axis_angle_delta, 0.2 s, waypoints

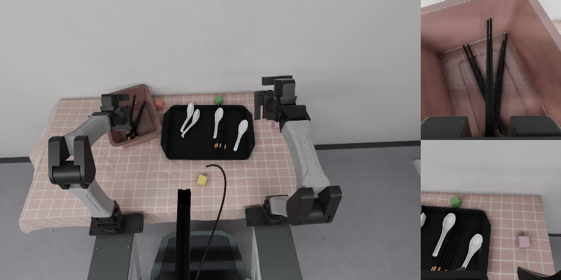R 337 -294 241, 73 1 -68, 3 -100 1, 73. L 411 288 64, 58 -3 -82, -4 -100 1, 10. Camera -171 -49 979, 48 -3 -88, -6 -100 0

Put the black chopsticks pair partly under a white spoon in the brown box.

right position: 0.0 0.0 0.0; rotation: -0.15 0.97 0.19 0.1
left position: -0.9 0.5 -1.9; rotation: 0.34 0.94 -0.11 1.3; gripper: 0.5
